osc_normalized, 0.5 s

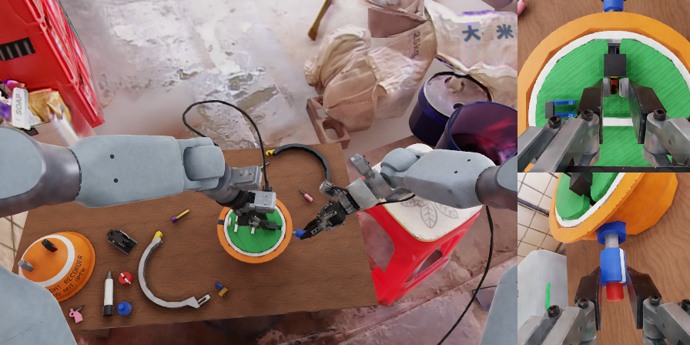R 404 -109 516, -34 80 -49, 70 -14 -71, 21. L 424 -9 562, -8 -42 -90, -98 18 0, 19. Camera 103 31 1381, 50 -4 -87, -8 -100 0

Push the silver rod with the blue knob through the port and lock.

[0.008, 0.046, 0.000, 0.000, 0.000, 0.000, 1.00, 0.001, 0.002, 0.000, 0.000, 0.000, 0.000, 1.00]
